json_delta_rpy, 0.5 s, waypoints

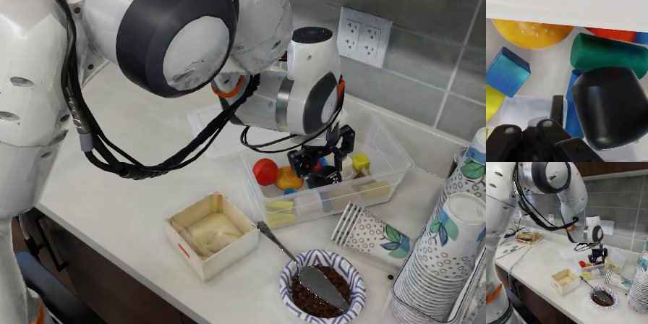R 630 -90 68, 15 -10 -98, 88 -43 17, 66. Camera -32 -404 797, 56 45 -70, 63 -78 0

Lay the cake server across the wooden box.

{"arm": {"position": {"x": -26.1, "y": 6.9, "z": 91.6}, "rotation": {"roll": 0.9, "pitch": 0.4, "yaw": 1.2}}}
